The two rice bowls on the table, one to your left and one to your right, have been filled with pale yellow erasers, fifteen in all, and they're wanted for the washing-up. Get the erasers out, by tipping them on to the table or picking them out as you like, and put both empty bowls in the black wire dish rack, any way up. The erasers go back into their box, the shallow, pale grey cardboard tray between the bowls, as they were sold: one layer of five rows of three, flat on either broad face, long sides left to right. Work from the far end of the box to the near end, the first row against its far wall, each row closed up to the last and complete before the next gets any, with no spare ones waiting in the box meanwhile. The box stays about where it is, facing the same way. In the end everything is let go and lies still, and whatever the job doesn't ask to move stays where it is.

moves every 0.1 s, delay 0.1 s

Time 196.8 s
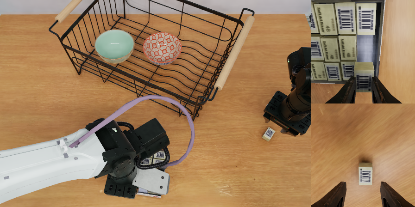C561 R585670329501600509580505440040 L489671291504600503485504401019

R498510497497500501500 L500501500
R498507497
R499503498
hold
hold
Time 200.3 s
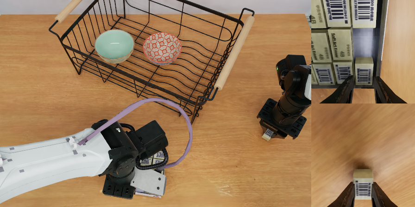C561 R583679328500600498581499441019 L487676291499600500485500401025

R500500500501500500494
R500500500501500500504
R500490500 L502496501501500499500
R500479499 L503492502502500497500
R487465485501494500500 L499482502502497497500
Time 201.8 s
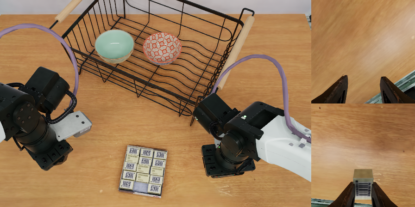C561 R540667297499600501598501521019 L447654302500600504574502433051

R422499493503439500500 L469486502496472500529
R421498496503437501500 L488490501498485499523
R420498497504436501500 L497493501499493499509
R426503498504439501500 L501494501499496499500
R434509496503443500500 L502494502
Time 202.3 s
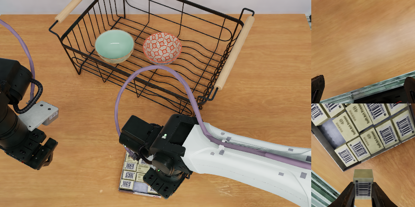C561 R509668291498600501555500584019 L436652302498600499590501457092

R459516499502459499500 L502494503
R477519502502474499500 L502494503
R493513504501487500500 L503496503
R495506505502494501500 L502499501
R497504504501497500500 L502501500
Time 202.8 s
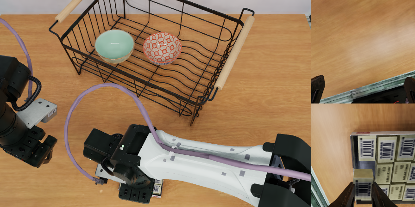C561 R496672289498600501515499599019 L436650302499600500591501458092

R499504504
R500504503
R499504503
R499503503
R499502503
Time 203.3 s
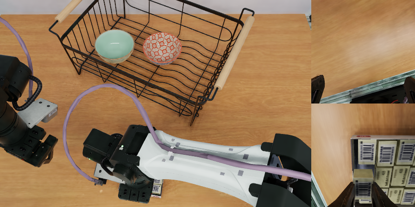C561 R495673290498600501513499599019 L436650302499600499591500459092

R499499503
R499498503
R499498503
R498498502
R498498501
R498498501
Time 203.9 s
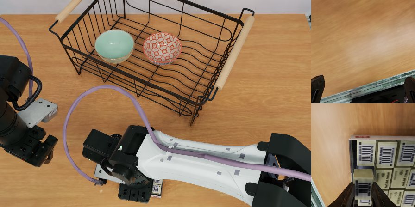C561 R495674290498600502513499599019 L436650302499600499591500459092

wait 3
R501500500
R503501501501500500500
R503501501
R503501500
R504501499
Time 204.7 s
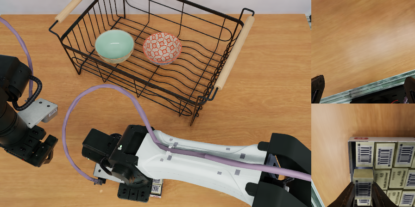C561 R495674290498600502513498599019 L436650302499600499591500459092

R504501498
R504501498
R504501498
R503500499
R502498499
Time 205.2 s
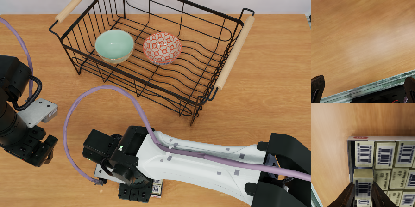C561 R495674290498600502513498599019 L436650302499600499591500459092

R500497500
R500497500
R499497500
R499497500
R499497500
R500498501
hold
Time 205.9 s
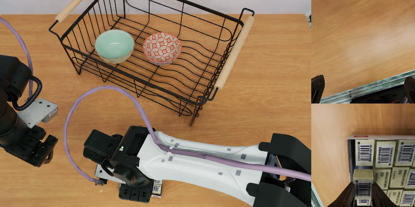C561 R495674290498600503513498599019 L436650302499600499591500459092

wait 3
R501503499
R501505499499500499500
R502508499499500498500
R501509499498500497500
R502511499498500497500
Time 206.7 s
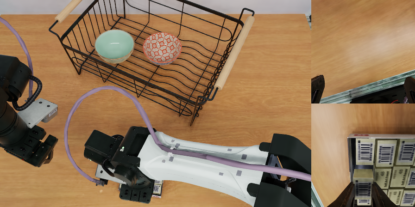C561 R496674290498600503513498599019 L436650302499600499591500459092

R502512499498500496500
R502512499498500497500
R502512499498500497500
R502512501498501497500
R502512504498501497500
R502512504498501496500
R502512503498501497500
R501512502498500497500
R500511501498500497500
R500510501498500497500
R500511501498501497500
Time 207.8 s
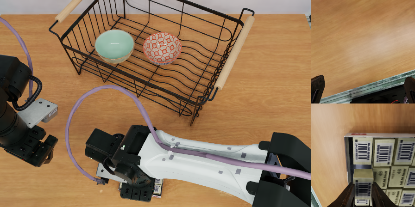C561 R496675291499600502513498599019 L436650302499600499591500459092

R500509501
R498504502
R497499502
R498499502
hold
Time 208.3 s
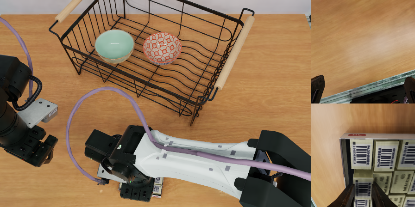C561 R496677291501600501513499599019 L436650302499600499591500459092

hold
hold
hold
R499499499500500500514
R500499500500500500506
R500500500
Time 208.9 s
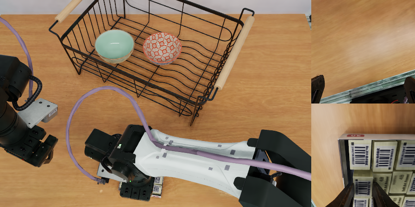C561 R496677291501600501513499599025 L436650302499600499591500459092

R500500499500500500495
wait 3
R499496500501500501500
R498491500502500503500
R499480503
R500469505501500502500
R505450514500500501500
R511435522499500500500
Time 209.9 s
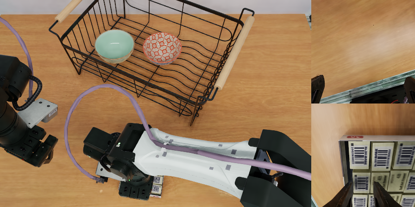C561 R495675292501600501514499599024 L436650302499600499591500459092

R517440521
R521452513497498497500
R520471499496497496500
R515483493497497496500
R510489491497497498540
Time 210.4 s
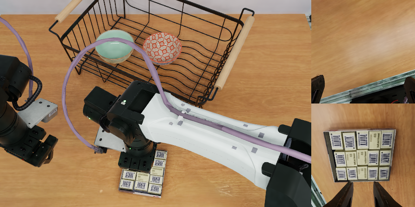C561 R497659302500600502517498599024 L436650302499600499591500459092

R507491493498497499540
R505491494499498500535
R503491495499498501511
R502491496499499501507
R501491497
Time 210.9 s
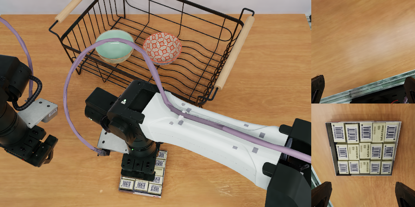C561 R499659301503600500515500599074 L436650302499600499591500459092

R500493498
R499496498
hold
hold
R499502500
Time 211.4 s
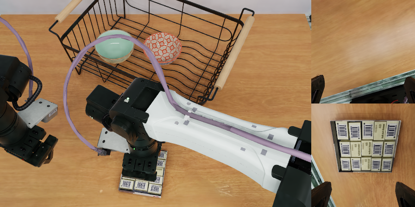C561 R499656300502600499514500599074 L436650302499600499591500459092

hold
hold
hold
hold
hold
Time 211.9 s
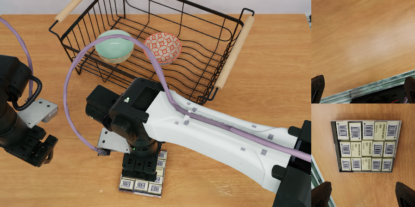C561 R499656300502600499514500599074 L436650302499600499591500459092

hold
hold
hold
hold
hold
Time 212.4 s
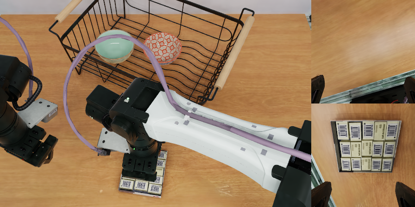C561 R499656300502600499514500599074 L436650302499600499591500459092

hold
hold
hold
hold
hold
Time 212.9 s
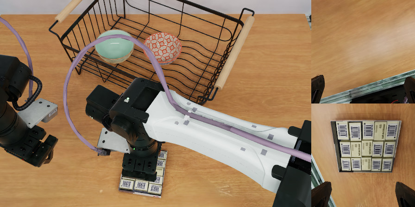C561 R499656300502600499514500599074 L436650302499600499591500459092

done
